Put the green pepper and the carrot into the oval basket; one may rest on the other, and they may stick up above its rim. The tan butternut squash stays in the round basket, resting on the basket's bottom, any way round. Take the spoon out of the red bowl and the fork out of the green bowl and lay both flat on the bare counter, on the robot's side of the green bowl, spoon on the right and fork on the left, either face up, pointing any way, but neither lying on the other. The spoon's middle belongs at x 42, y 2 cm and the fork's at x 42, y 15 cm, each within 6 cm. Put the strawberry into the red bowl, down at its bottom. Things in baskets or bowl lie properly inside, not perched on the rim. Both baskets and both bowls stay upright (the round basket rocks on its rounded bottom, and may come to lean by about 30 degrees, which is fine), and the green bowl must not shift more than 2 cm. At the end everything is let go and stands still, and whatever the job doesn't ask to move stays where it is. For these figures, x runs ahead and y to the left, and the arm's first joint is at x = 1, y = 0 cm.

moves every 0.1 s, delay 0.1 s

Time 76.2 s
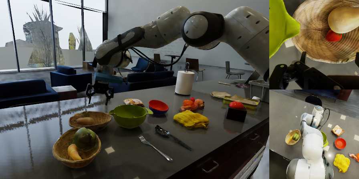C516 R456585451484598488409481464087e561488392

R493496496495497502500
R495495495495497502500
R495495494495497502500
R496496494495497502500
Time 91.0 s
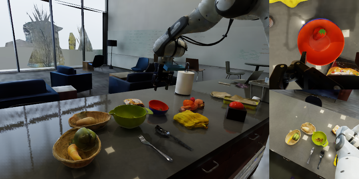C516 R549572497497600500413497452087e593461394

R510494489499500496500
R510494489499500496500
R510494489499500496500
R509494490500500497500
R506495492
R504497494
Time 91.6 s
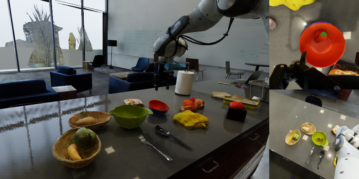C516 R551571495499600500413499450087e593461393

R503499497
R502500498
hold
hold
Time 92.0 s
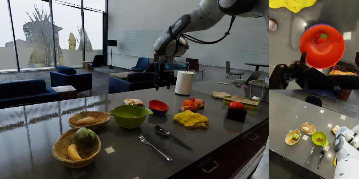C516 R551571494500600500413500450087e594460392

hold
hold
hold
hold
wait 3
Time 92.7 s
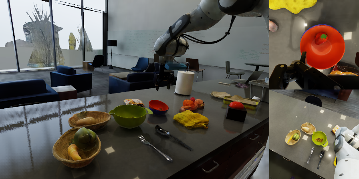C516 R551571494500600500413500451087e594460392

hold
hold
hold
hold
